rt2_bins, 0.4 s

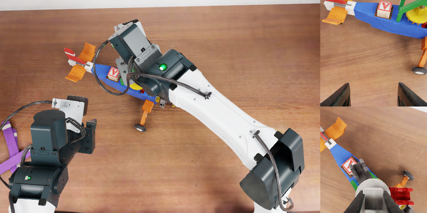R 404 78 241, 60 24 -76, 37 -93 -1, 18. L 262 211 185, 70 -13 -71, -17 -99 2, 49. Camera 24 20 904, 36 0 -93, -3 -100 -1

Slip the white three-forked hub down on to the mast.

0 128 128 126 128 128 128 255 128 128 128 128 128 128 121
